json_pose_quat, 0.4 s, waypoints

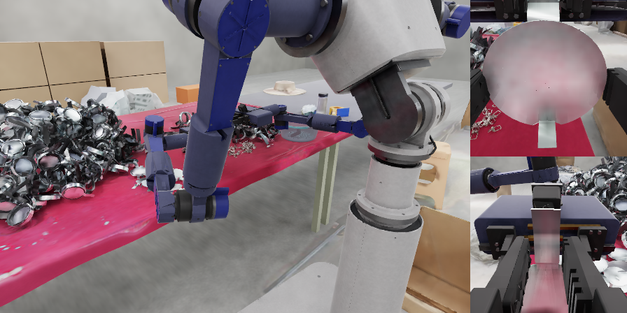R 445 37 192, -9 100 -3, 100 9 1, 16. L 442 63 154, 7 -99 -8, -100 -7 -1, 55. Camera -404 652 483, 74 -56 -38, -60 -80 -1
{"right": {"position": [0.445, 0.037, 0.192], "rotation": [0.512, -0.484, -0.531, -0.472], "gripper": 0.016}, "left": {"position": [0.442, 0.063, 0.154], "rotation": [0.459, 0.538, -0.503, 0.498], "gripper": 0.055}}

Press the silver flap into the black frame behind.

{"right": {"rotation": [0.512, -0.484, -0.531, -0.471], "gripper": 0.000}, "left": {"position": [0.443, 0.064, 0.155], "rotation": [0.458, 0.539, -0.504, 0.497], "gripper": 0.043}}
